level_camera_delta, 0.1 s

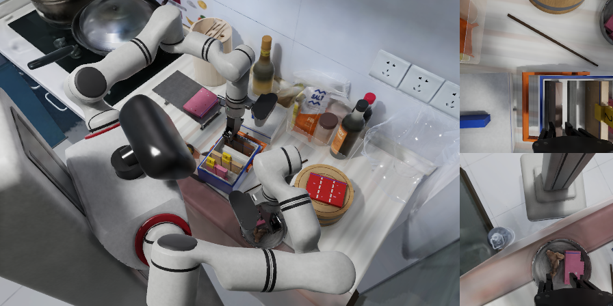R 98 889 335, 0 100 0, -43 0 90, 35. L 3 890 622, -5 100 2, -52 -1 -85, 22. Camera 978, 0 84 54, 100 0 0

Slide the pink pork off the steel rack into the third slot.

R500500500500500500501 L499461505501493499501
